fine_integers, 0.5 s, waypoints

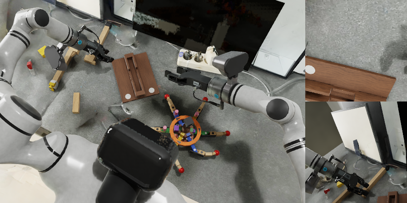R 379 82 266, 12 87 -48, 80 -38 -47, 45. L 397 370 98, 40 -34 -85, 50 86 -11, 37. Camera 2 -65 1013, 32 19 -93, 51 -86 0
37856,8221,26584,-19516,-8935,-6891,4537,39691,36952,9792,6435,25442,-3340,3740

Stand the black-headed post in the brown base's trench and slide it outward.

39135,12729,24065,-19534,-5048,-6600,4630,44938,43384,9421,2731,26239,-923,3800
